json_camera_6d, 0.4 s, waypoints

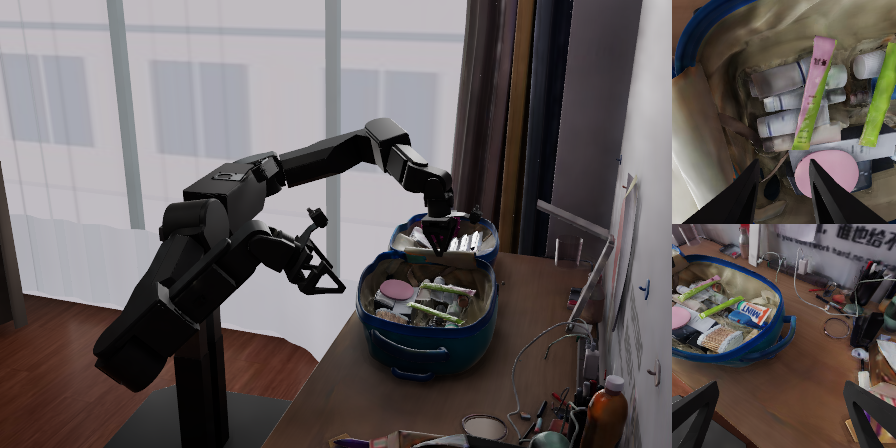R -6 102 1349, 82 43 37, 24 33 -91, 99. L 264 64 1750, 9 96 25, -41 27 -87, 38. Base. Camera 827, 0 -94 -34
{"right": {"position": [-0.006, 0.102, 1.349], "rotation": [0.518, -0.839, -0.163, 0.242, 0.327, -0.914], "gripper": 0.099}, "left": {"position": [0.264, 0.064, 1.750], "rotation": [0.908, 0.023, -0.419, -0.409, 0.265, -0.873], "gripper": 0.038}, "base": [0.000, 0.000, 0.000]}

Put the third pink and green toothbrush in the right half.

{"right": {"position": [-0.006, 0.102, 1.349], "rotation": [0.518, -0.840, -0.162, 0.242, 0.326, -0.914], "gripper": 0.099}, "left": {"position": [0.262, 0.011, 1.887], "rotation": [0.924, -0.057, -0.377, -0.346, 0.291, -0.892], "gripper": 0.039}, "base": [0.000, 0.000, 0.000]}
